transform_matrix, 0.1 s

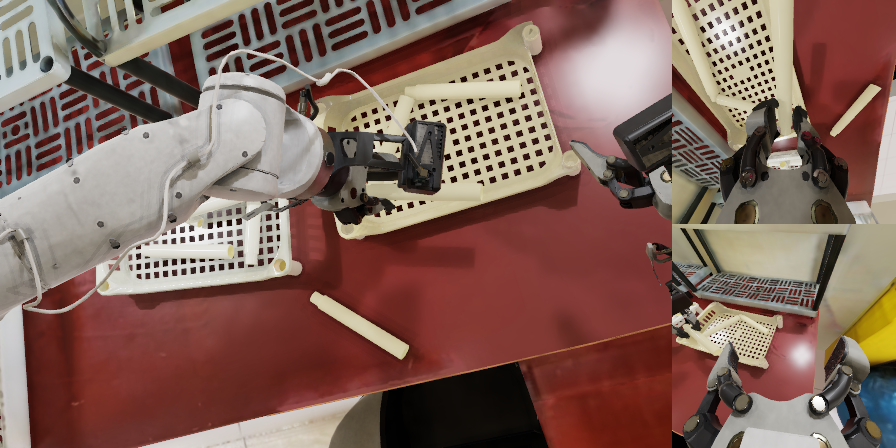R 357 -355 201, 93 24 -28, 26 -97 2, 120. L 376 -87 102, -8 -25 -97, -94 33 0, 18. Camera 169 -267 857, 23 30 -93, -22 -91 -35
right matrix: 0.261 0.257 0.930 0.357 0.090 -0.966 0.242 -0.355 0.961 0.021 -0.276 0.201; gripper: 0.120
left matrix: -0.317 -0.945 -0.082 0.376 -0.912 0.327 -0.246 -0.087 0.259 -0.003 -0.966 0.102; gripper: 0.018

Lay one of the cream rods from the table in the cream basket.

left matrix: -0.253 -0.965 -0.066 0.390 -0.932 0.262 -0.252 -0.109 0.260 -0.002 -0.966 0.088; gripper: 0.000
